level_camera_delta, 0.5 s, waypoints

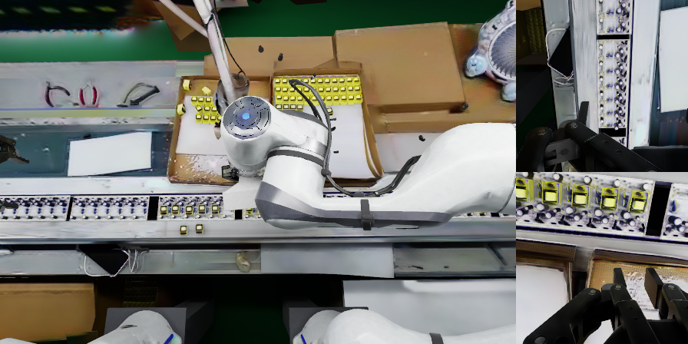R -20 703 199, 0 100 2, -99 0 -10, 25. L -486 561 147, 0 100 0, 0 0 100, 88. Camera 762, 0 96 29, 100 1 0

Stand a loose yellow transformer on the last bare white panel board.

R656498627498481501501 L500500500500500500501
